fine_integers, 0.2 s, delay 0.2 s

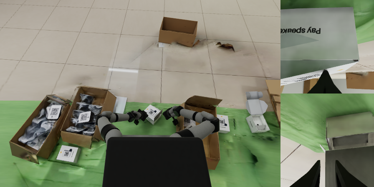R 384 -181 168, 30 22 -93, -60 80 0, 19. L 415 -6 99, 49 -47 -73, 70 72 0, 0. Camera -112 16 1408, 49 2 -87, 2 -100 -1
38361,-18132,16831,-8807,26324,1642,1880,41483,-635,9878,9108,22492,-3598,0

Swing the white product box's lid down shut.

38356,-18133,16826,-8808,26326,1642,1946,41516,-843,9252,9189,22471,-3703,0
